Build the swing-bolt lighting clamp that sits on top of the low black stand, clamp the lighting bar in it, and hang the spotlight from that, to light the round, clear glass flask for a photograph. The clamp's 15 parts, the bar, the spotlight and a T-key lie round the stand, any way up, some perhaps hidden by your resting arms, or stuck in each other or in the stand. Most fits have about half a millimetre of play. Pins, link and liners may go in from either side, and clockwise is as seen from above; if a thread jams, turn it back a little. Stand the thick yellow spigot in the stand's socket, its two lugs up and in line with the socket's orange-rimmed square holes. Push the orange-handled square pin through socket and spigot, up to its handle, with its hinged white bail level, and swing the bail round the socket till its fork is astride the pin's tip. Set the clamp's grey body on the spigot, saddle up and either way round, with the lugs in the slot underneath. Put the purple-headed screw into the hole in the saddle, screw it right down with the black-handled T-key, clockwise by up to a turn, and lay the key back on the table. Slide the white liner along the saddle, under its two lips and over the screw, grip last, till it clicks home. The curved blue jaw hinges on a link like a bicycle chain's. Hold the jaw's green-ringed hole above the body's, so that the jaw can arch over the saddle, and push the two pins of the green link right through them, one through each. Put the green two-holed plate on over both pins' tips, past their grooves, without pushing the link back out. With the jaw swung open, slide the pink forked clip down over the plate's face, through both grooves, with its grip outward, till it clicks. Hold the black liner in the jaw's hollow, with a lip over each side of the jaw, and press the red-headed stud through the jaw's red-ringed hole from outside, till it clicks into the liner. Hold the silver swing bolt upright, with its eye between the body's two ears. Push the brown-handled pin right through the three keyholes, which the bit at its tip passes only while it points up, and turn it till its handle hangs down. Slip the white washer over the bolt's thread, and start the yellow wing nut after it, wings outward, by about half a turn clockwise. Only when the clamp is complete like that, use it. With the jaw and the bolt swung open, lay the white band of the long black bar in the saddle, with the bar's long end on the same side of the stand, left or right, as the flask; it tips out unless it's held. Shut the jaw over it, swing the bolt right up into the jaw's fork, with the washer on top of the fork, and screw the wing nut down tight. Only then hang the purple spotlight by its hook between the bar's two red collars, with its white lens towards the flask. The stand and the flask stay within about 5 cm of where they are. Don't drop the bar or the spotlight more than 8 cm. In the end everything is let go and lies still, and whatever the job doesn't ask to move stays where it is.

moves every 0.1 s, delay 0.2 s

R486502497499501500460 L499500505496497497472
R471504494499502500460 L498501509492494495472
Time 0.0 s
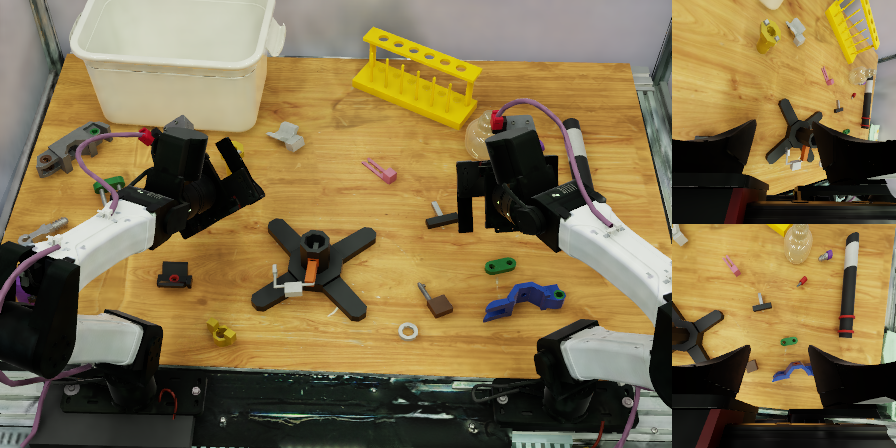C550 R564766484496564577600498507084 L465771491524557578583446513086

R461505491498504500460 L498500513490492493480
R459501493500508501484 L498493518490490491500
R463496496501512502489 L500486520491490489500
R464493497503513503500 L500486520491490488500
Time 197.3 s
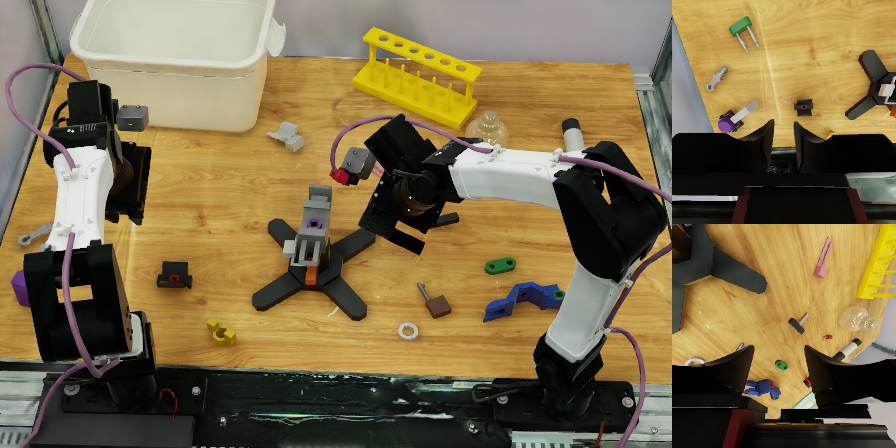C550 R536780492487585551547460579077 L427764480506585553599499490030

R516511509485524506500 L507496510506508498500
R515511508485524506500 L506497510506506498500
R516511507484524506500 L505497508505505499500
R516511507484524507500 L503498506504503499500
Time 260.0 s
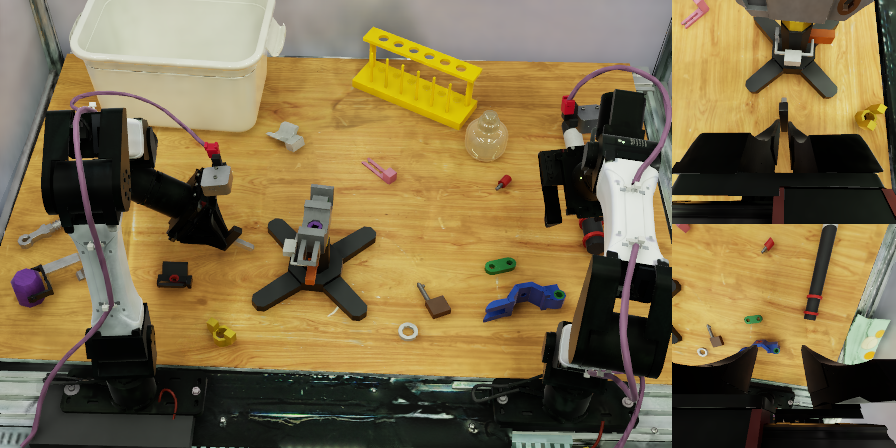C550 R591765481493583556599499513067 L460788487583555496497498400011

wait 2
L499506500
L499510500
L499513500
L498513501
L498511503
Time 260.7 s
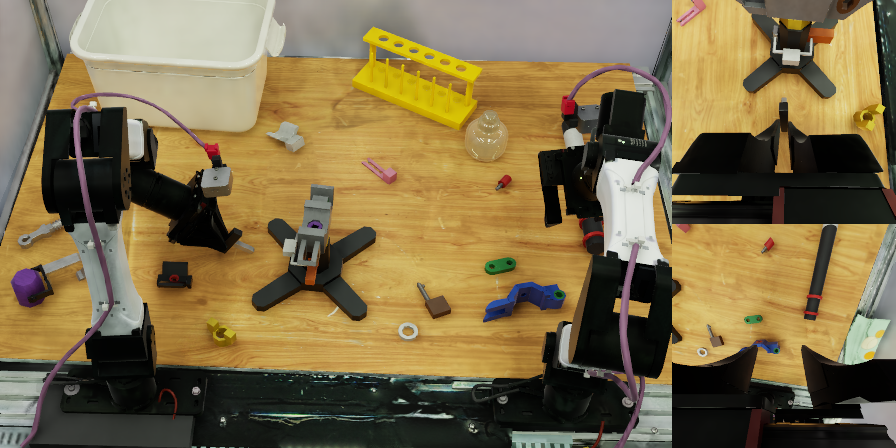C550 R591765481493583556599499513067 L460790486583555495497496400011

L498510504503500500490
L498510505503500500490
L498510505503500500490
L499507505504500500490
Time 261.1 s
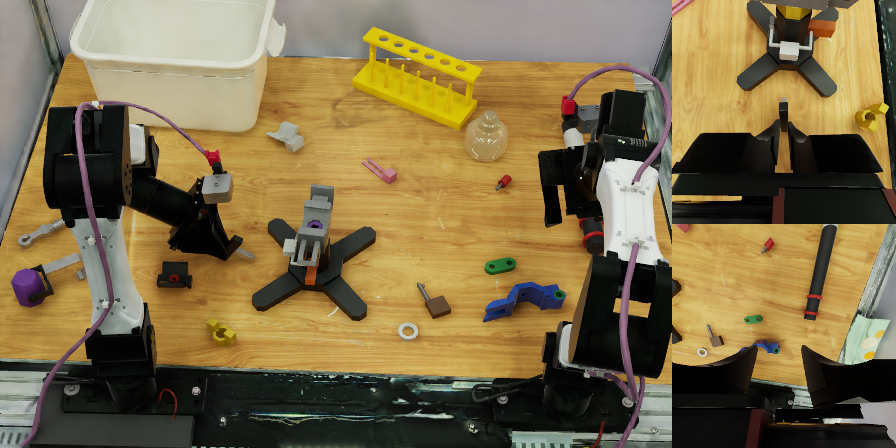C550 R591765481493583556599499513067 L460793485584555494497495400011

L499504505504500500490
L499502505504500500490
L499501505504500500490
L499501505504500500490
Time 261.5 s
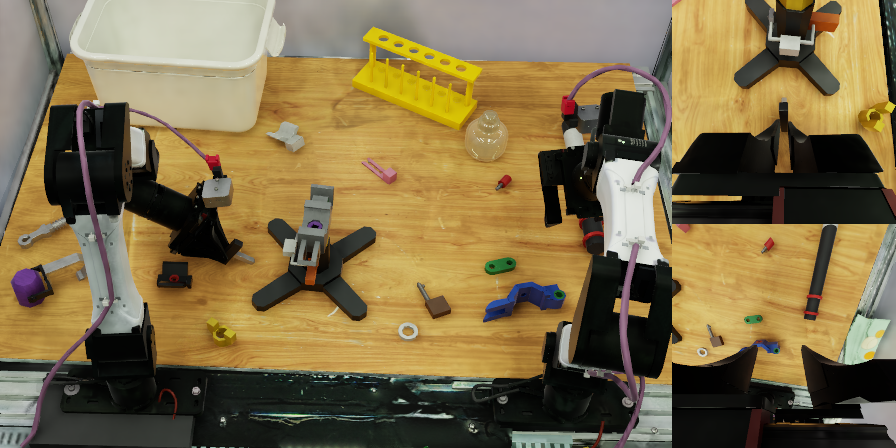C550 R591765481493583556599499513067 L460795485584555495497495400011

L499501504503500500490
L499501504503500500490
L499501503
L499500502
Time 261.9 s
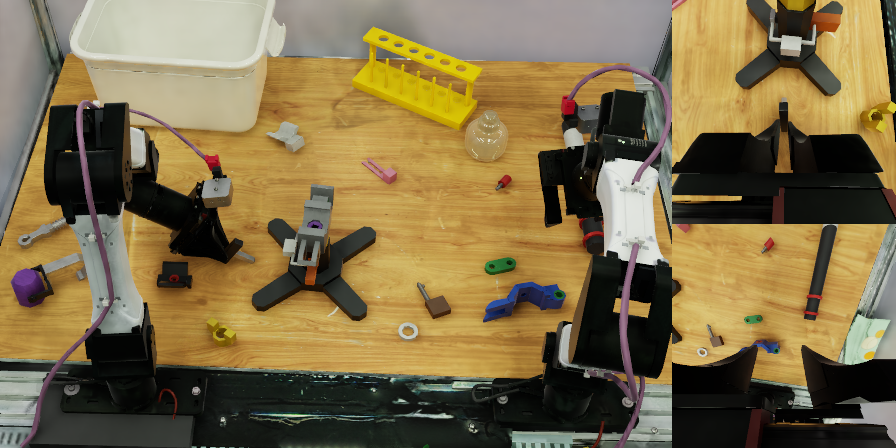C550 R591765481493583556599499513067 L460795486584554496497496400011

hold
hold
L499501501501500501522
L499500501501500501522
L499500501501500501520
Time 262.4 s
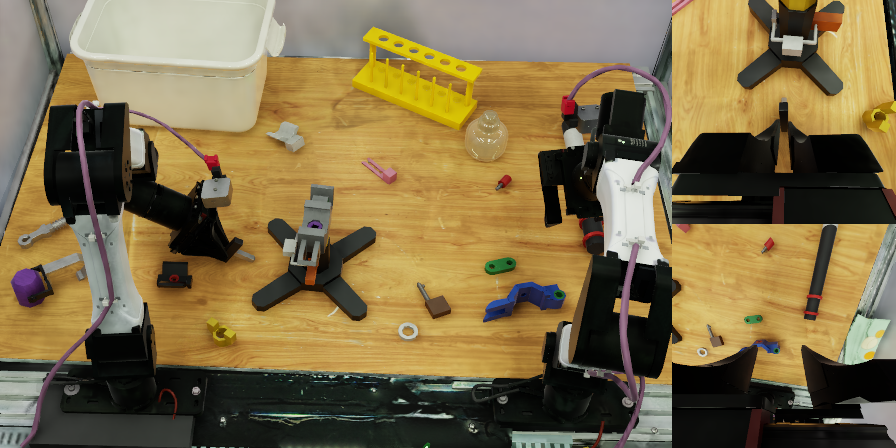C550 R591765481493583556599499513067 L460795486584554496497497400012

hold
L499499498
L499499498
L499500498
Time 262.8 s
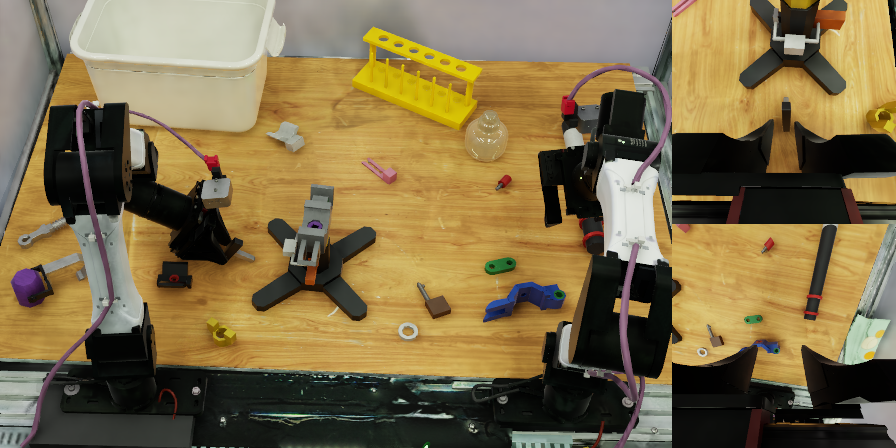C550 R591765481493583556599499513067 L460795487584554497497499400032

L499500498
L499499498
L499499498
hold
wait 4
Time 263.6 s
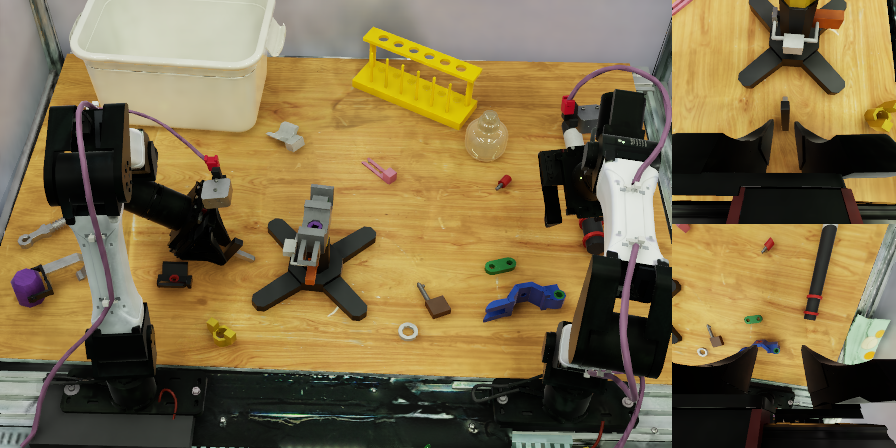C550 R591765481493583556599499513067 L460795487584555497497498400032

hold
R488502508501497500483 L494487500
R475504516501495501483 L488474500
R465507524502494501487 L483462502
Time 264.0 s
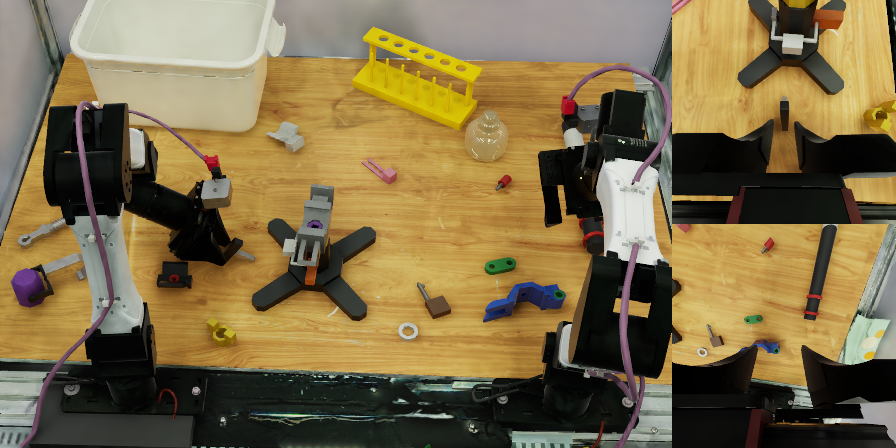C550 R590765481492583556599499516057 L459794486584555496497497400032

R474506522502497501500 L486465505
R477505525503499501500 L493478502
R476503527504500501500 L499491497
R469504531504498501500 L501497498
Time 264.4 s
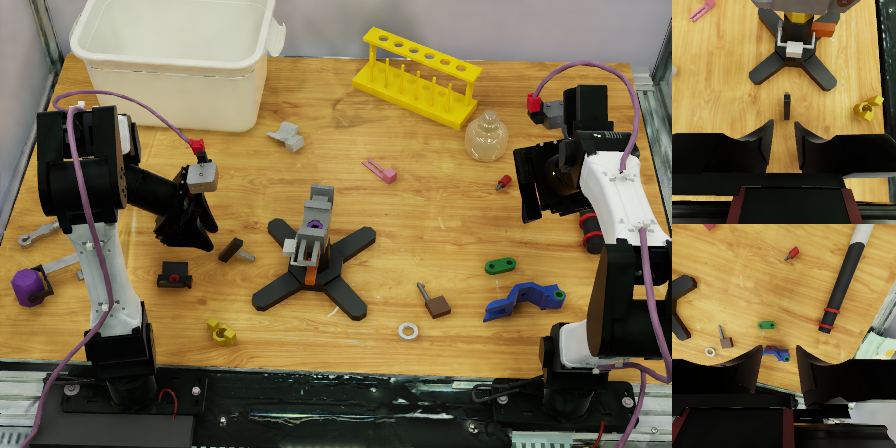C550 R580767486486583554597501524050 L455785487584555499499499400032

R474501526504499501500 L501497502
R475498529506499501500 L500498504
R474495532507499501500 L500498505
R467495537508498501500 L500498505
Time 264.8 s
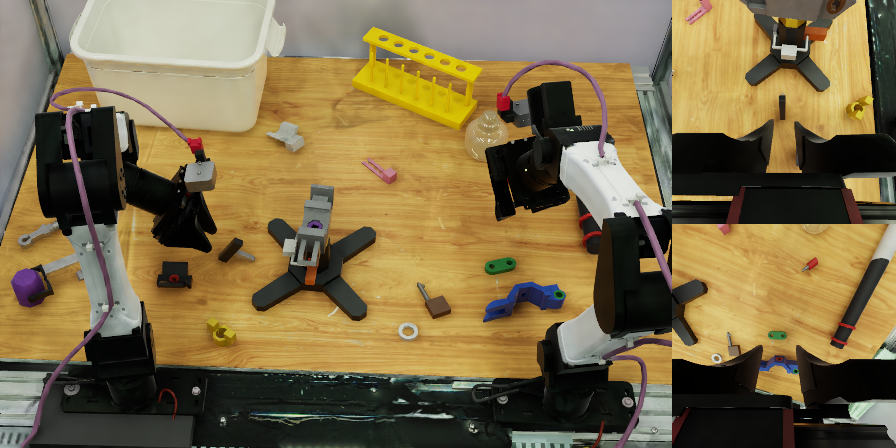C550 R571772490482584552595502530050 L455785485584554497498497400032

R473495531507498501500 L500499504
R473495531507499502500 L501500502
R472494533507499502500
R465495537507497502500
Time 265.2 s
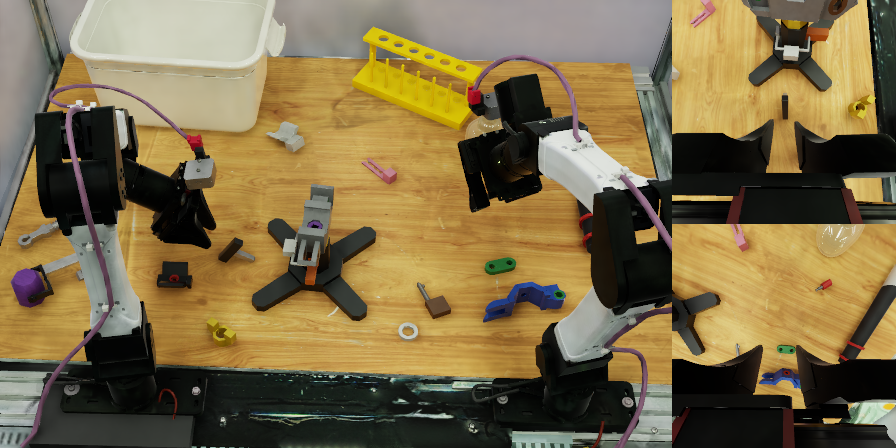C550 R562773497479583552594502535050 L455784487584555497497499400032

R471496530506497502500 L501502500
R471496529506497502500 L501502499
R471495531506498502500
R463495536507496502500
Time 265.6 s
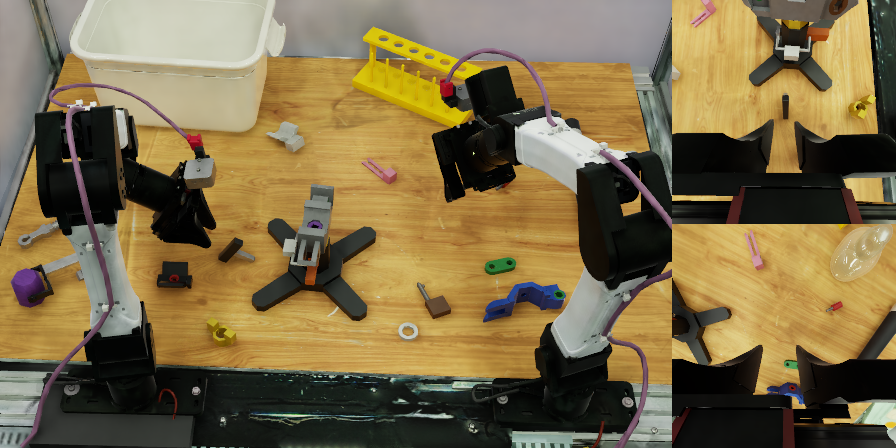C550 R553775504476582552592502540050 L455784487584555497497499400032

R470496529506497502500
R470497528506497502500
R470496529506497503500
R462496535506496503500
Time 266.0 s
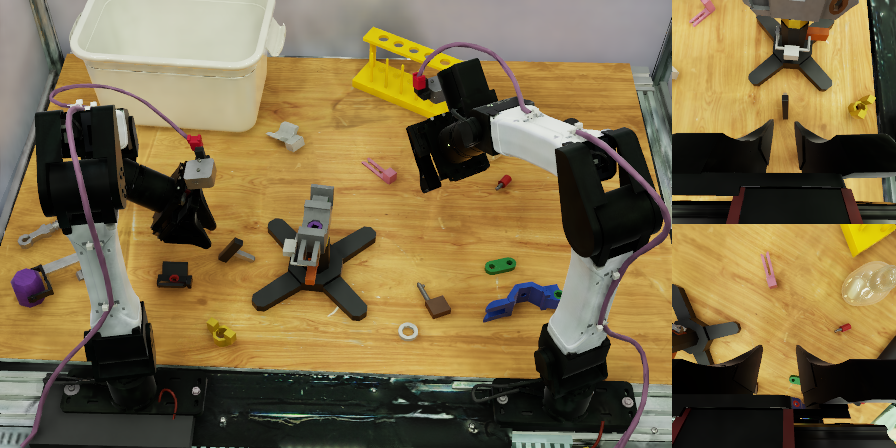C550 R543777510472581552589501545050 L455784487584555497497498400032

R468497528505496503500
R469497527505496502500
R468497528505496502500
R461497533506495503500
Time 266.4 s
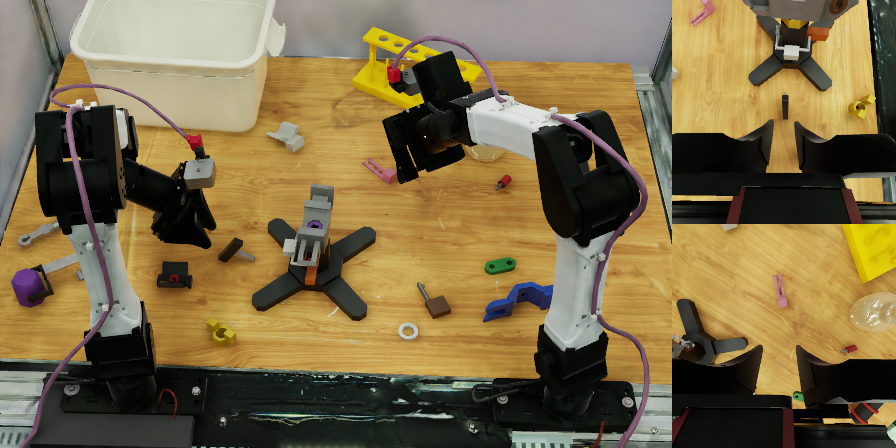C550 R534779517469579552587501550050 L455784487584555497497498400032

R468498526505495502500
R469499524504495502500
R468498526504495502500
R460497531505493503500
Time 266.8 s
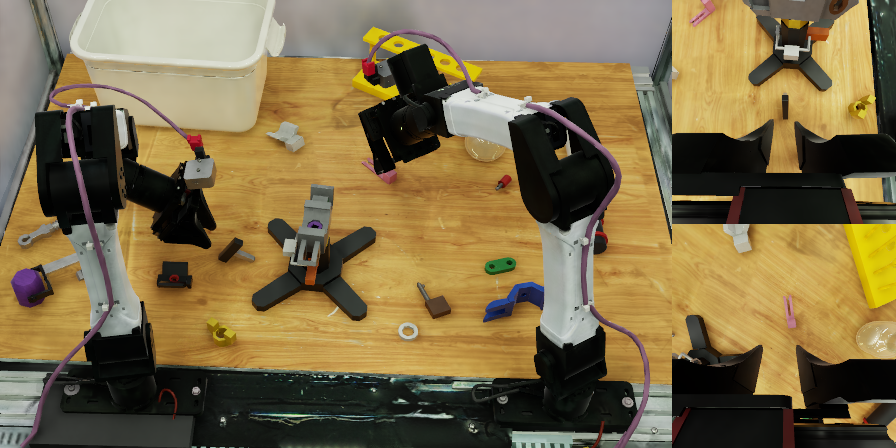C550 R525780524466578552584501554050 L455784487584555497497498400032

R468500522503494502500
R468502519503493501500
R468501521503492501500
R461500527504491501500
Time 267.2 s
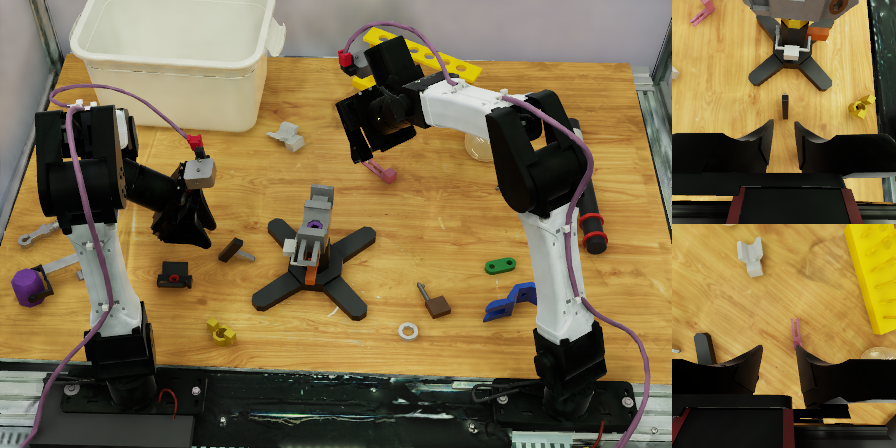C550 R515782531462576553582501557050 L455784487584555497497498400032

R470502519502492501500
R470505515501492500500
R471506514500492500500
R467503520501492500500
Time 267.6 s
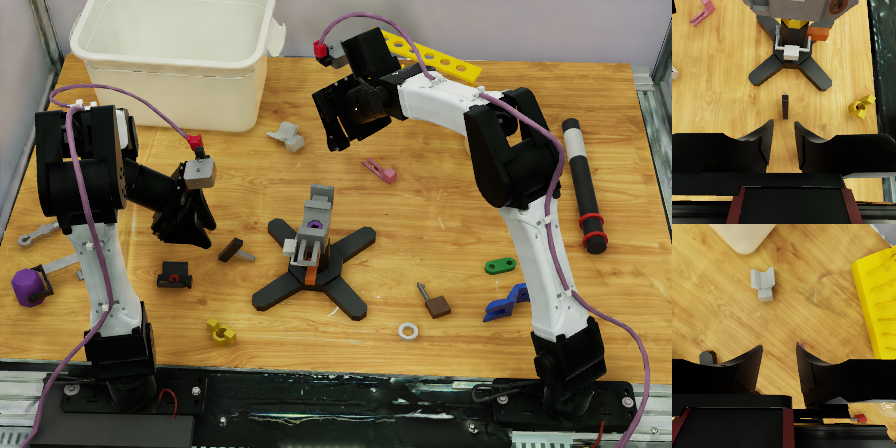C550 R504782540457574553578500563050 L455784487584555497497498400032

R470504516501493500500
R477509509500494499500
R483510505499494499500
R486509506499495499500
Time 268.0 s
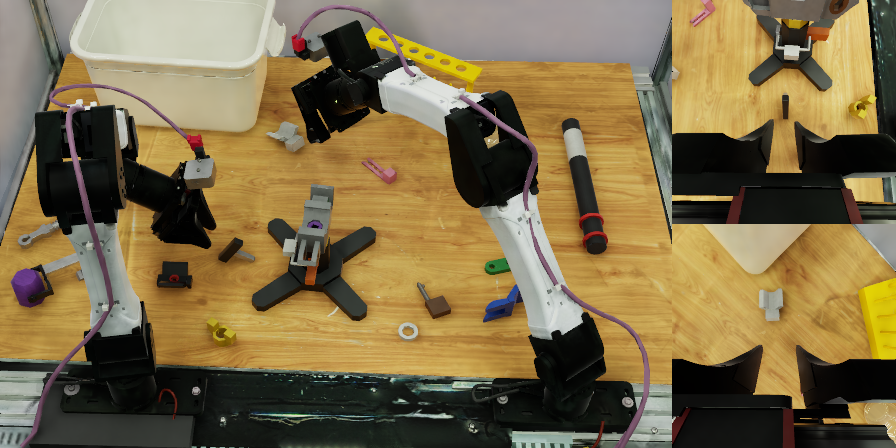C550 R496784546454572552575500566050 L455784487584555497497499400032

R487508506500496499500
R489506504500496499500
R490506502500496499500
R490504502500496500500
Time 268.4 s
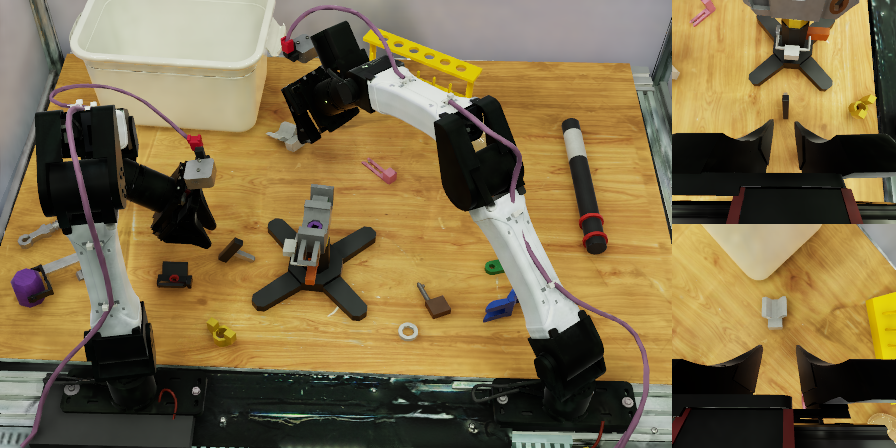C550 R492786548453572551573500568050 L455784487584555497497499400032

R491504503500497500500
R491505503500497500500
R492504502500497500500
R494503500500497499500
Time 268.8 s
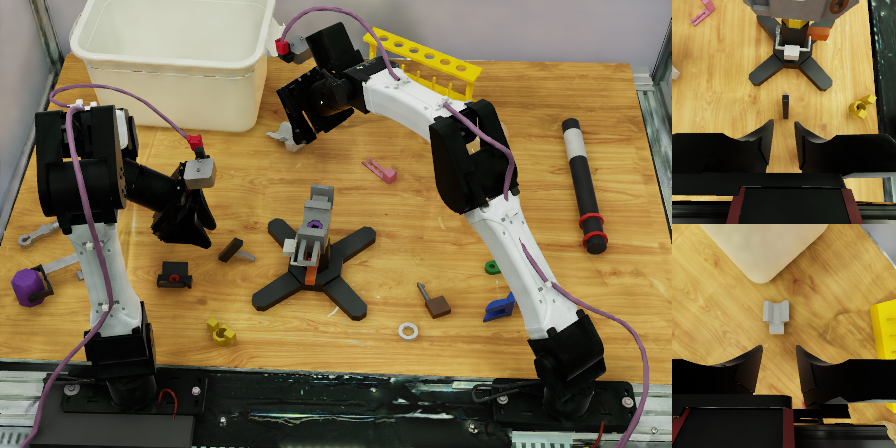C550 R490788550452572550572500569050 L455784487584555497497499400032

R496501498
R496499498
R496499499
R496499499
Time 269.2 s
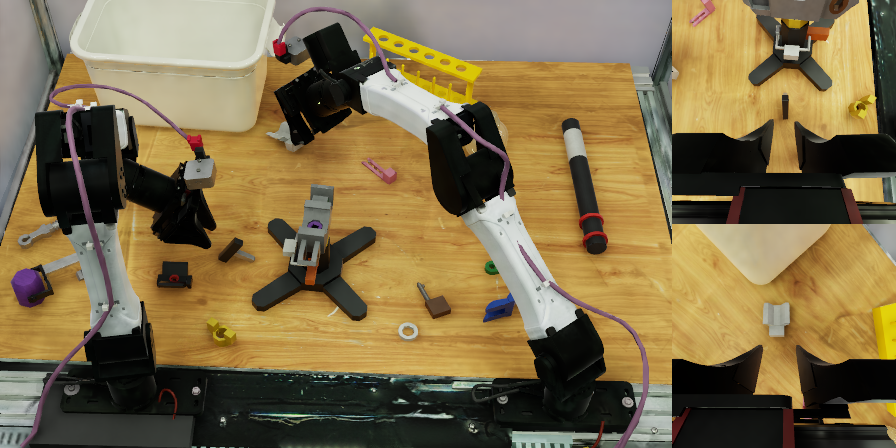C550 R489789550452573550572500570050 L455784487584555497497498400032

R497499499
R499501499
hold
hold
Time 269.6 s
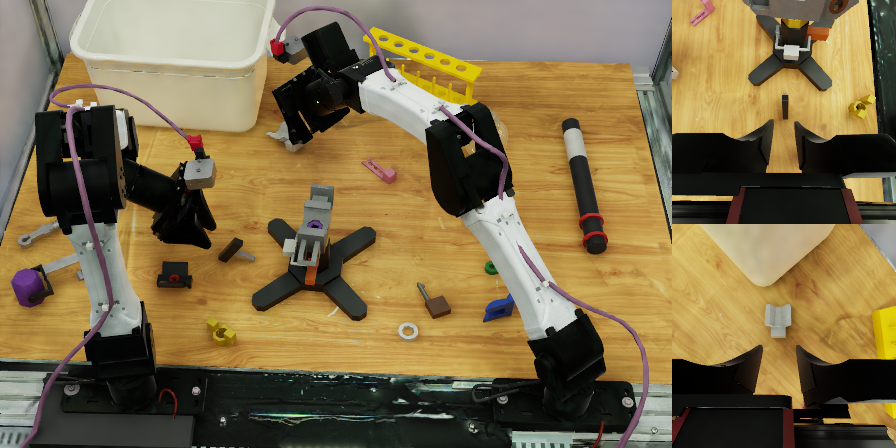C550 R489788550452572549571499571050 L455784487584555497497498400032

hold
hold
hold
hold
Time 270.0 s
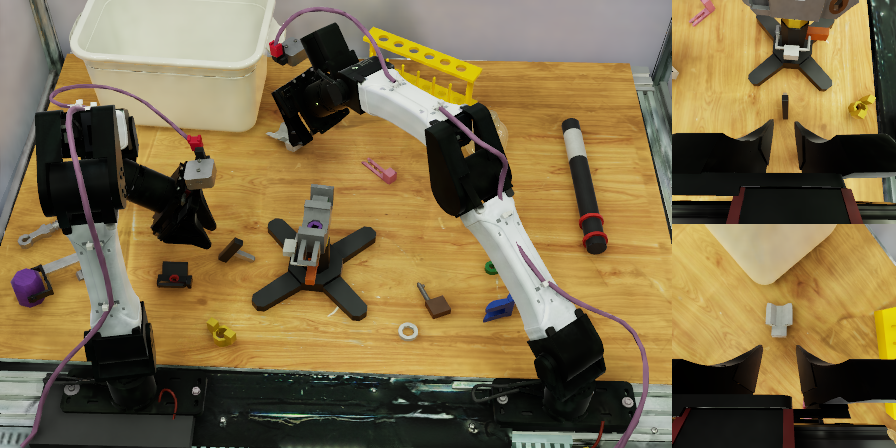C550 R488789549452573549570499571050 L455784487584555497497498400032

R498508503
R495515504499502500500
R494520505
R494521504
R495516502
R495509504
R494504506502503502500
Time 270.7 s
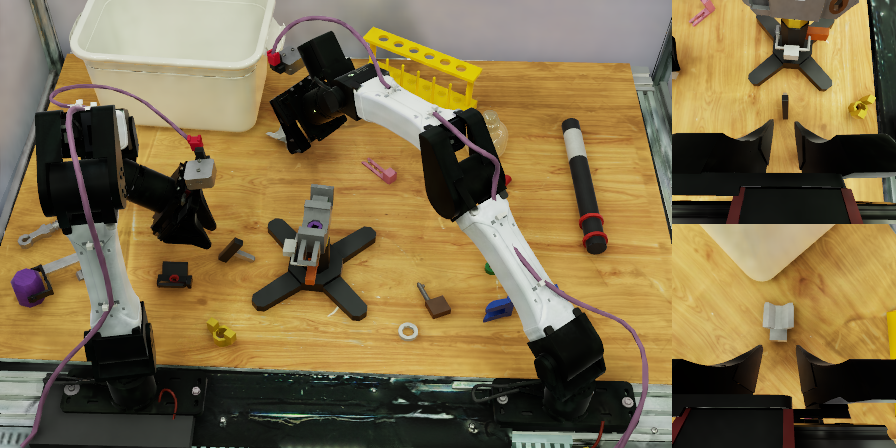C550 R488796550453575547570500571050 L455784487584555497497498400032

R494503507502503502500
R494504507502503502500
R494504507502503502500
R496503506502503502500
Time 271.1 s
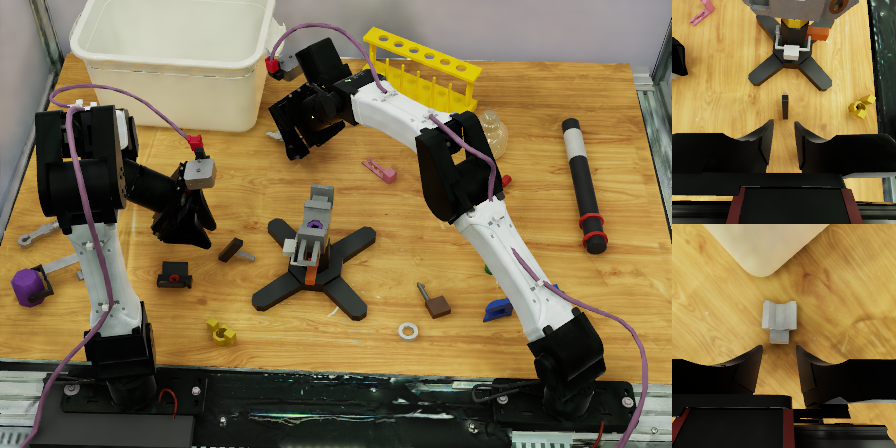C550 R487798550453575547570500572050 L455784487584555497497498400032

R496500506502503502500
R497498506502503502500
R497498505502503502500
R498498504502503502500
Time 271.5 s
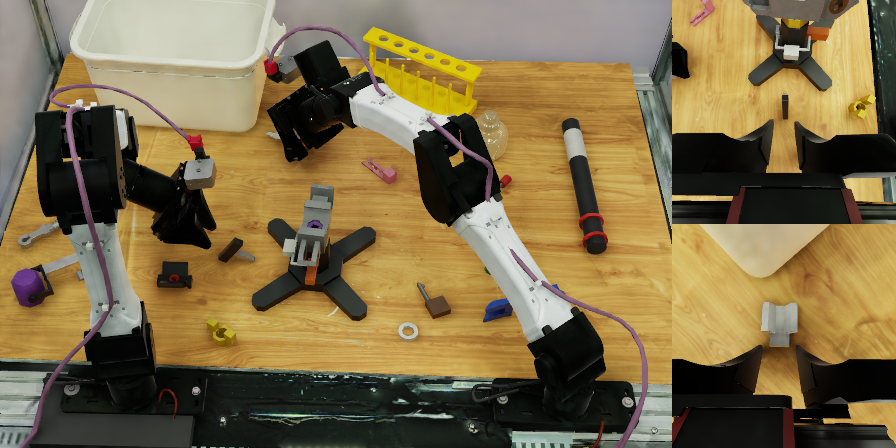C550 R486800551453575547570500572050 L455784487584555497497498400032

R498498504502503502500
R498499503501503501500
hold
hold
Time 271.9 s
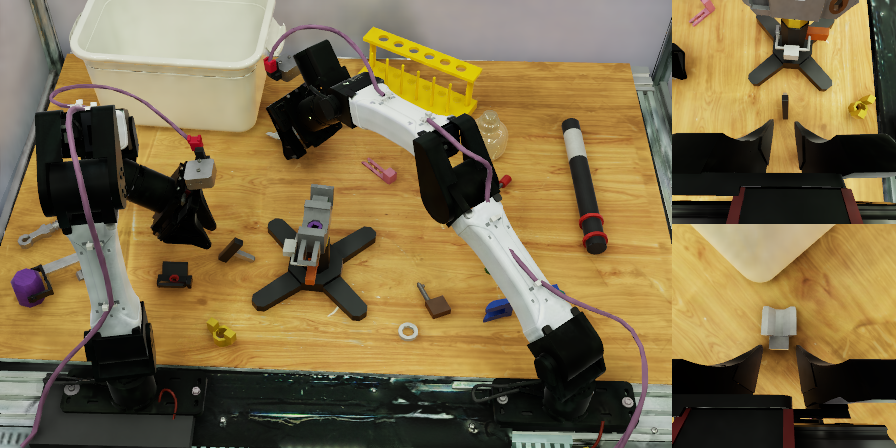C550 R485799552452573549571500570050 L455784487584555497497498400032

hold
hold
hold
hold
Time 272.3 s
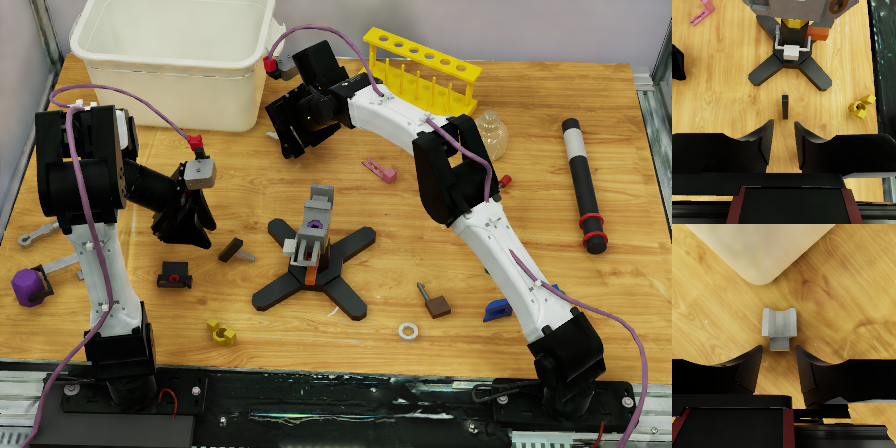C550 R485799552452573549572500570050 L455784487584555497497498400032

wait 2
R501501500500499500460
R501501500500499500460
R501500500500499500461
R501500500500500500473
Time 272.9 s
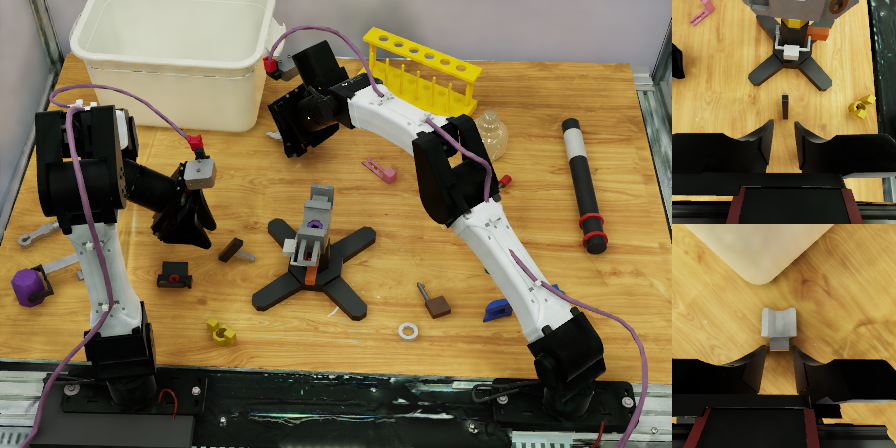C550 R485799552453573549572500570027 L455784487584555497497498400032

R501500500500500500473
R501500500500500500473
hold
hold
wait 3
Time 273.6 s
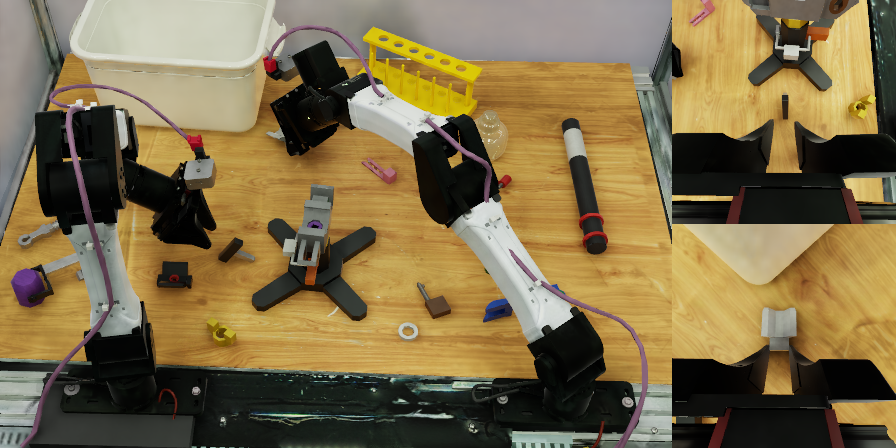C550 R485799552452573549572500570027 L455784487584555497497498400032

hold
hold
R506487495 L507493503495500501500
R510473491 L513487505491500501500
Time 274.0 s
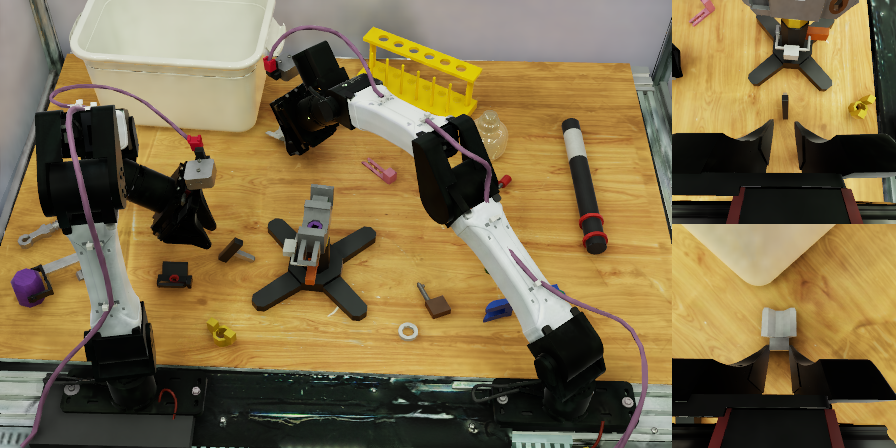C550 R485799552452572550572500570027 L455784487584555497497498400032

R515460487 L519481508488499501500
R512459489 L514483509489498501500
R517453487 L515485509486497502500
R522450486504499502490 L518487508482496502500
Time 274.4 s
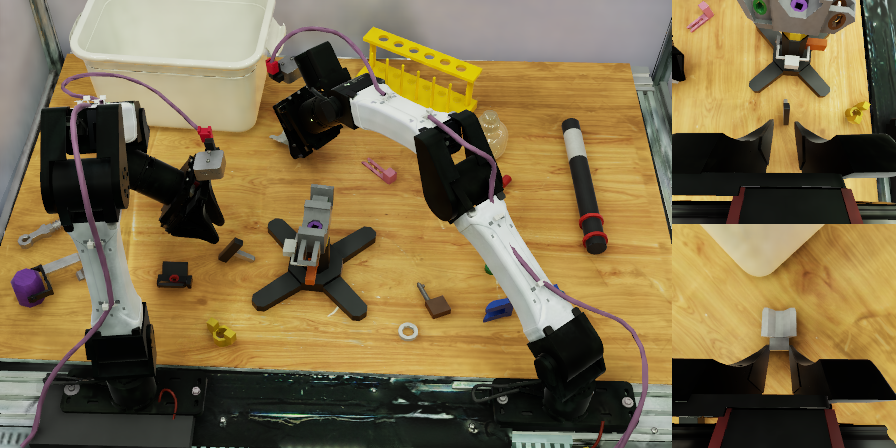C550 R488797547454576546572501570027 L460781489583555492496492400032

R524453486504499503490 L518488510483497502500
R523445491508499505490 L521489509482497502500
R521441495510499507490 L520490509481496502500
R520447493509499506490 L519491509483496501500
